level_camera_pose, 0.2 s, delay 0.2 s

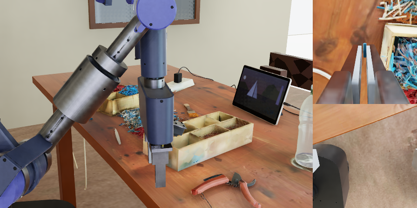R 2 342 659, 3 100 1, 15 1 -99, 90. L -18 345 1431, 0 100 1, -64 1 -77, 4. Camera 452, 0 30 95, 100 -1 0
R500585415503600501515501401090 L495586608500600501436501423004

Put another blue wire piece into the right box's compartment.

R500586415 L503587595506600497450500413000
